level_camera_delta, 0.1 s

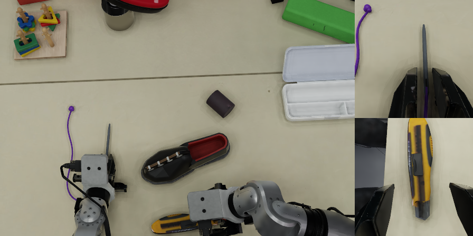R 55 866 129, -52 85 -8, -12 1 99, 57. L -155 922 262, 2 49 87, 100 -1 -2, 16. Camera 930, 0 93 36, 100 0 0

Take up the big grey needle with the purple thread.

R500500500500500500499 L500503498499500500484
